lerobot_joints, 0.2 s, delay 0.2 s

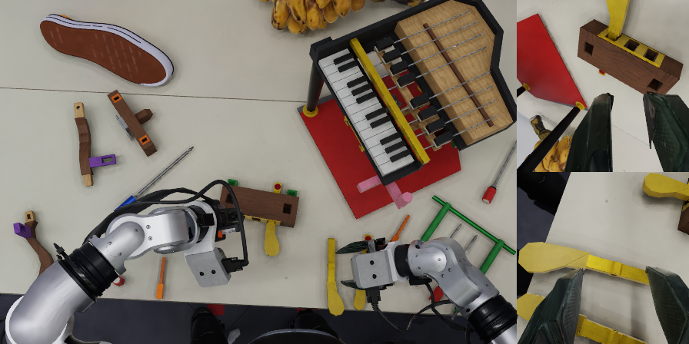R joints -21 -74 31 -19 25 -1 57, 203 -110 48, 1 72 -69, 97 15 17, 46. L joints -91 80 -80 -18 10 -31 -44, 271 75 129, 25 -46 -85, -6 87 -49, 22. Camera 87 38 933, 31 0 -95, -2 -100 0
{"right_j1.pos": -21.4, "right_j2.pos": -74.3, "right_j3.pos": 30.6, "right_j4.pos": -18.5, "right_j5.pos": 24.6, "right_j6.pos": -1.2, "right_j7.pos": 57.5, "right_grip.pos": 56, "left_j1.pos": -90.9, "left_j2.pos": 80.3, "left_j3.pos": -80.2, "left_j4.pos": -17.5, "left_j5.pos": 10.3, "left_j6.pos": -31.4, "left_j7.pos": -44.4, "left_grip.pos": 27}

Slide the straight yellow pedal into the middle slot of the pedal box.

{"right_j1.pos": -24.0, "right_j2.pos": -78.1, "right_j3.pos": 31.4, "right_j4.pos": -24.1, "right_j5.pos": 16.0, "right_j6.pos": -3.8, "right_j7.pos": 61.2, "right_grip.pos": 55, "left_j1.pos": -90.7, "left_j2.pos": 87.9, "left_j3.pos": -78.1, "left_j4.pos": -14.7, "left_j5.pos": 5.2, "left_j6.pos": -39.7, "left_j7.pos": -39.3, "left_grip.pos": 27}
